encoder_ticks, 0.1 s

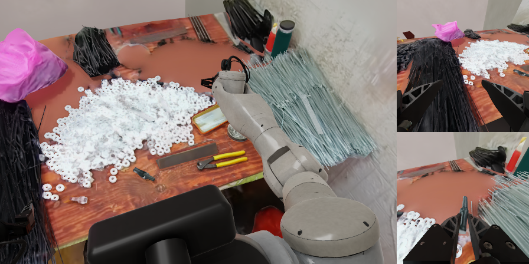R joints -49 -64 62 -54 59 31 -29, 667 -357 61, 73 -22 -65, -35 -93 -8, 14. L joints 116 -81 -124 -134 7 49 -50, 359 312 156, 79 -19 -58, -25 -97 -2, 82. Camera -14 7 846, 52 -23 -82, -34 -94 4
1492,1321,2756,1430,2716,2397,1714,14,3367,1128,635,527,2125,2608,1474,82

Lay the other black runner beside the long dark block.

1414,1383,2785,1249,2754,2462,1696,0,3367,1128,635,527,2125,2608,1474,82
